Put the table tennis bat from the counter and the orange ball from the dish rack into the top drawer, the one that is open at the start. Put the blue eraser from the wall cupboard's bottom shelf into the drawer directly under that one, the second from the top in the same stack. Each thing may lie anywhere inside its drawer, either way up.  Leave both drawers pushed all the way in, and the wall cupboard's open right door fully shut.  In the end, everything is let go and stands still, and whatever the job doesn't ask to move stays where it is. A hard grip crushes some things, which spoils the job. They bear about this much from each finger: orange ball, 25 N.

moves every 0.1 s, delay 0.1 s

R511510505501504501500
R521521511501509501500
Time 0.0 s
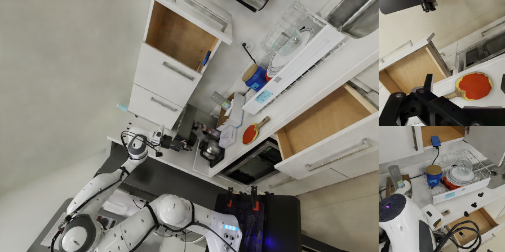C509 R408551439518598492447517583088e323477351

R538536519502515502492
R551548524503520503492
R560557528503524504491
R563561531503525504500
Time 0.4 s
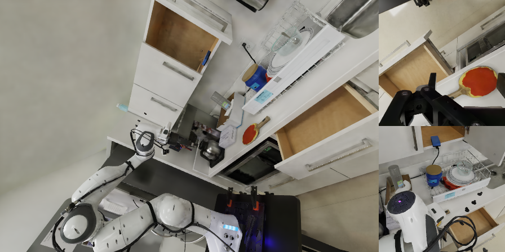C509 R418562444516599493460513591078e331471361

R565561534502526505493
R566559537502526504500
R568558538502526504493
R569559539502526504500
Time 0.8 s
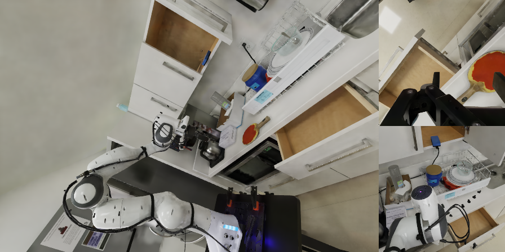C509 R435580452510599494484508598071e351465379

R569560539503526504492
R569561539503526504500
R570561539503525503493
R570561538503525503500
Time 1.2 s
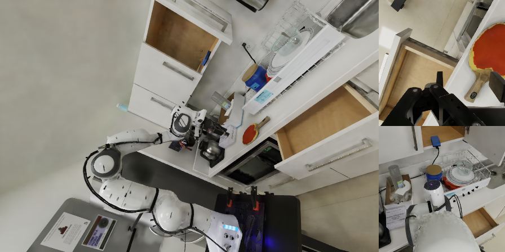C509 R451597462504600495508504600063e376468394

R571561537503525503492
R571561536503525503500
R564554533503523502500
R558548530502520501500
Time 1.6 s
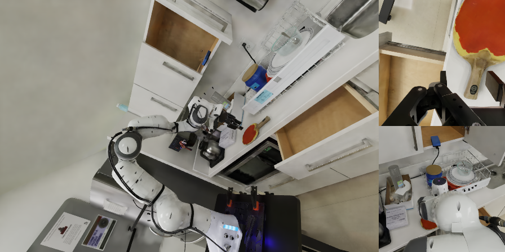C509 R468613470499600498531502595055e396478405

R540531522502514500500
R526516516501508500500
R515504511501505499500
R510498507500503499500
